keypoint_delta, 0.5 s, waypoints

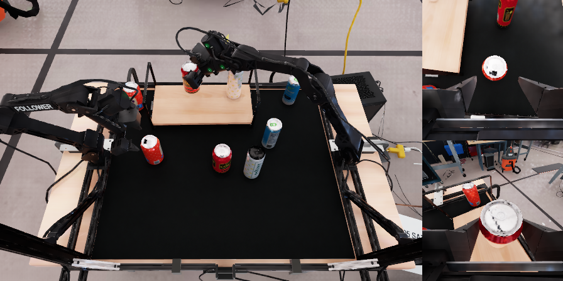R -81 779 764, -73 59 35, 43 0 90, 66. L -246 808 490, 49 87 1, 4 -1 -100, 78. Camera 963, 0 86 51, 100 0 0

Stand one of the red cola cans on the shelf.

R497547503505499516493498488 L500501501500500495498500504
